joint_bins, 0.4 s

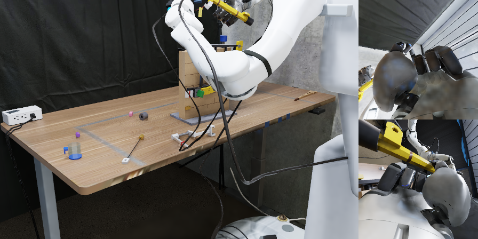R joints 13 -55 -55 -93 80 -57 52, 465 -19 464, -74 65 17, -22 -47 85, 19, tips -77 -149 221, -76 -177 223, -38 -138 130, -17 -140 127, 0 -149 119. L joints 63 48 -10 -130 71 -5 29, 528 179 527, 98 -17 -11, 6 -29 96, 15, tips -52 158 216, -53 183 218, -22 149 125, -2 151 121, 15 158 110. Camera -520 1135 496, 69 -64 -32, -68 -73 0

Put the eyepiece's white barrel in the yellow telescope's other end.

128 128 128 128 128 128 128 0 128 128 128 128 128 128 128 128 128 128 128 128 128 128 128 66 142 160 143 129 105 152 0 128 128 128 128 128 128 128 128 128 128 128 128 128 128 128
